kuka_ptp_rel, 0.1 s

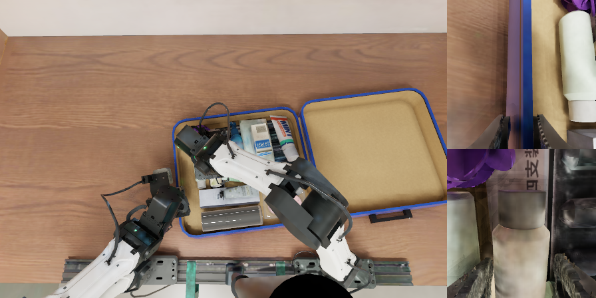R joints 52 121 82 -44 7 43, 279 59 31, 18 1 -98, 13 -99 1, 43. L joints -35 50 7 -7 -12 -44, 206 160 44, 64 -16 -75, 13 -94 31, 15. Camera 18 16 914, 34 2 -94, 1 -100 -2

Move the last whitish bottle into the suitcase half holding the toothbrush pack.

R: PTP_REL {A1 -0.01, A2 -0.47, A3 0.45, A4 -0.42, A5 -0.08, A6 0.00}
R: GRIP(41.9)
L: GRIP(7.5)
